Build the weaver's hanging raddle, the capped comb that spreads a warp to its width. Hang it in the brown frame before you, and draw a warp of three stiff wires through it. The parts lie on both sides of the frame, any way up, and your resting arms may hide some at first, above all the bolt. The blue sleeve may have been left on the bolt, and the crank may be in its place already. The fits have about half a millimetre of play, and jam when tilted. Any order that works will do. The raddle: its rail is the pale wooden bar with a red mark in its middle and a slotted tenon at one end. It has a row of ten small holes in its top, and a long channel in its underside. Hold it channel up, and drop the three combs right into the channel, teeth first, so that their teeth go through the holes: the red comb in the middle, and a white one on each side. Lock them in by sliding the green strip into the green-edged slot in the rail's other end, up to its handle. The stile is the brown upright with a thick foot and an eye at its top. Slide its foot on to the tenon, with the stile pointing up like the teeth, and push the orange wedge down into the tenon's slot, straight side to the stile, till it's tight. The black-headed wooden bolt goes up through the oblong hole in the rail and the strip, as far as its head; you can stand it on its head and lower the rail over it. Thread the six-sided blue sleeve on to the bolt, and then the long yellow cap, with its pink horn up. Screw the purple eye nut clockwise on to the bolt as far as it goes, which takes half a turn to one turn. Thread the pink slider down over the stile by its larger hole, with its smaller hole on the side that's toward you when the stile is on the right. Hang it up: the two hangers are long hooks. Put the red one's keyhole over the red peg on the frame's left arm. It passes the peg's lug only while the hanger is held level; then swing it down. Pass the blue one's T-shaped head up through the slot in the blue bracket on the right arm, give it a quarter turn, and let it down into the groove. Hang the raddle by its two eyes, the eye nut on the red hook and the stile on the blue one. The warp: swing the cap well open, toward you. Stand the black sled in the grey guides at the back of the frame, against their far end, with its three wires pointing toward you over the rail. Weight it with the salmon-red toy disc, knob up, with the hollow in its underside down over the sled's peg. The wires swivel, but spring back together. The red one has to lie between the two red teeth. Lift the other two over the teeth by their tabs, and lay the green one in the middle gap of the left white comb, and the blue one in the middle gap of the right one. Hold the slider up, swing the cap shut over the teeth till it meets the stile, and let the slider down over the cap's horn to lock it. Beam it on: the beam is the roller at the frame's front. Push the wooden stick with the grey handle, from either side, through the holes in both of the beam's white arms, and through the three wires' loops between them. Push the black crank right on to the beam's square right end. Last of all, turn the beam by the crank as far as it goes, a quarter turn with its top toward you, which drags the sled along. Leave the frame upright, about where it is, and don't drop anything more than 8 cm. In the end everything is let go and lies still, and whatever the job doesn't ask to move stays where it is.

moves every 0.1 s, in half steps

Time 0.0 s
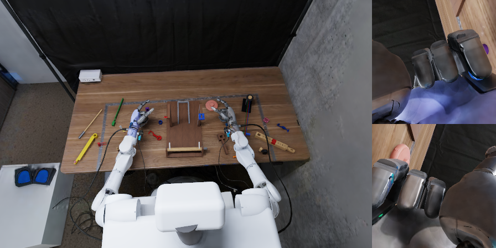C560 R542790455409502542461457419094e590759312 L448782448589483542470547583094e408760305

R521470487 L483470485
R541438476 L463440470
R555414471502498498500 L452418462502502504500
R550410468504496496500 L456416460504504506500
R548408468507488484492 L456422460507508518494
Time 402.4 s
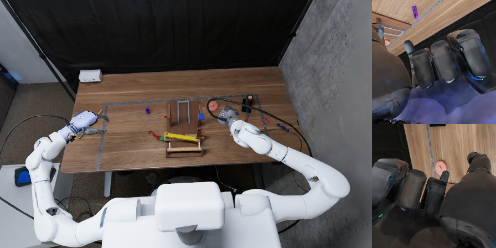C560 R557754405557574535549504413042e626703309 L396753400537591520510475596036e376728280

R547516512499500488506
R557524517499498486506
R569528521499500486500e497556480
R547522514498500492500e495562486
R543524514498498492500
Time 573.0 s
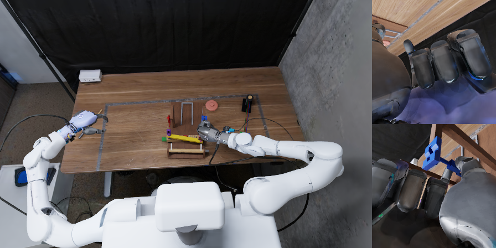C560 R523772414492524597600500508009e622685329 L395752400537591520510475596033e374722279

R498488504
R498494504
R498494504
R498494504
R498496502
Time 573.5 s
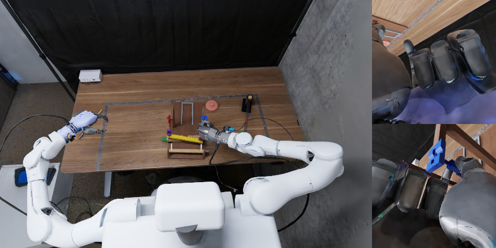C560 R523770415492523597600500508009e622685329 L395752400537591520510475596033e374722279

hold
hold
hold
R500496500502500502494
R500492500
R502492500502502504494
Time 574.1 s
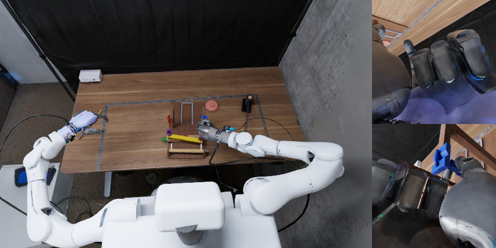C560 R523768416492521597600502508009e622685329 L395752400537591520510475596033e374722279

R502496498
R502506494500512502494
R502510494498522500494
R500518490496524498494
R500518490496524498494
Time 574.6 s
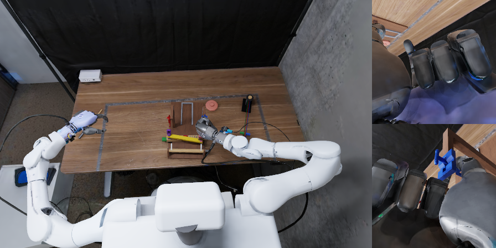C560 R523766417507519598600504493009e621686331 L395752400537591520510475596033e374722279

R503518488496526498494
R503516488496526498494
R500516490496524500494
R502516492496524500494
R502518492496514498494
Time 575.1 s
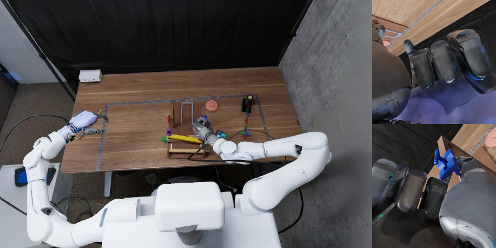C560 R523766416527519594596504472009e616688341 L395752400537591520510475596033e374722279

R500516490
R502516492
R502516492
R502516492
R502516492
R502516492
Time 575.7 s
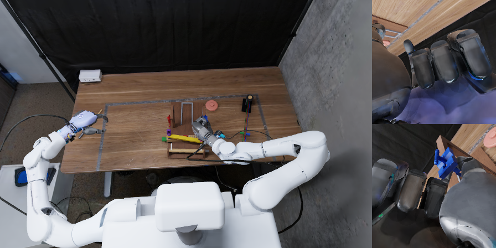C560 R523766416529520594595504470009e615689342 L395752400537591520510475596033e374722279

R502512494
R502510496
R502506498
R502506498
R502504498
R502504498
R502504498
R502504498
R502504498
R502504500
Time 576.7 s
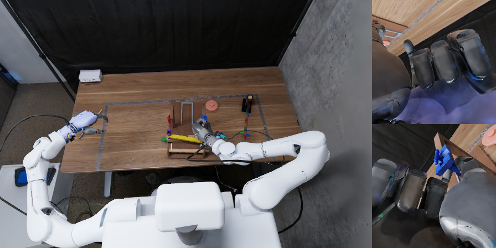C560 R523768415529521594595503470009e615689342 L395752400537591520510475596033e374722279

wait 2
R502502500496500496494
R502502498490500494494
R502498500494512496494
R502498502498524498494
R500500502500530502494
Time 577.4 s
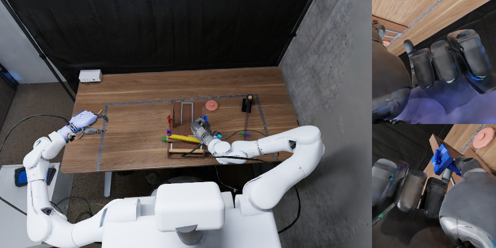C560 R523768415539524589592499460009e610688348 L395752400537591520510475596033e374722279

R500498502502532502494
R500502502500526500494
R500504502500518500494
R502502504500510500494
hold
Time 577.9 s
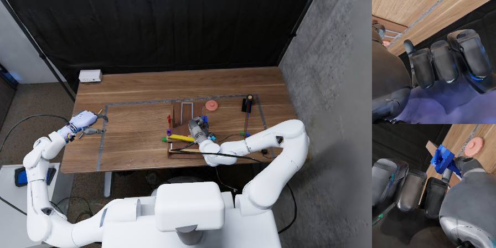C560 R523768415553524581584499446009e602692356 L395752400537591520510475596033e374722279

hold
hold
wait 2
R502502500500500500514
R502502500500500500508
hold
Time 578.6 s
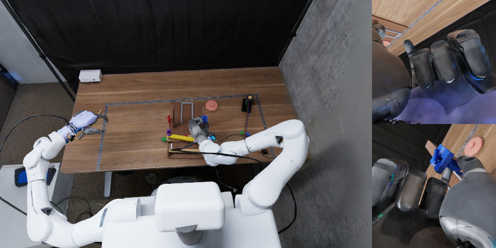C560 R523769415553524581584499446014e602692356 L395752400537591520510475596033e374722279

hold
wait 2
R500496500500500500508
R500492498500500500508
R500494498
hold
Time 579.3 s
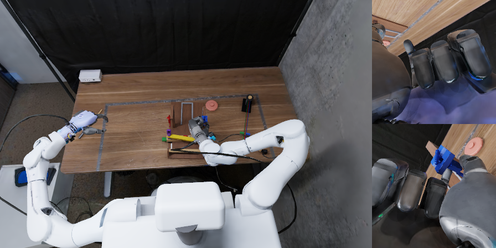C560 R523768415553524581584499446019e602692356 L395752400537591520510475596033e374722279

hold
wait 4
R489494483
R476488465
R472494459498486496500
R482502465496474492500
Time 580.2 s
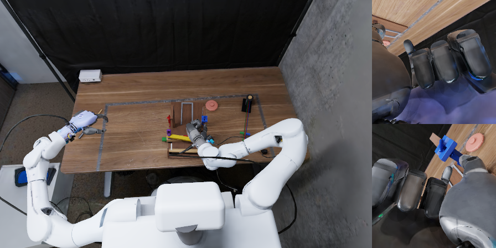C560 R520767410551523583586498448019e601692357 L395752400537591520510475596033e374722279

R503514478496468490500
R509518486496464490500
R516520493496464490505
R512516497496462494505
R514514503498462498505
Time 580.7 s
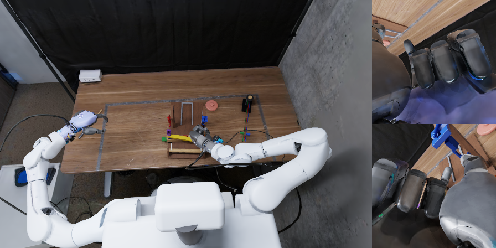C560 R520771406519524595598490483024e615684341 L395752400537591520510475596033e374722279

R514512507500464500500e550500418
R516508509502464502500e542510420
R515502511502464504500
R519496511502464506500
R521492511504464506500
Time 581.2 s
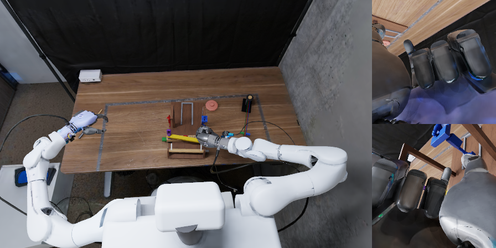C560 R522771406483523596598494518025e624685324 L395752400537591520510475596033e374722279

R528488509504464506500
R530484507502464506500
R534480506502464504500
R536476504502464502500
R524484507504480500500
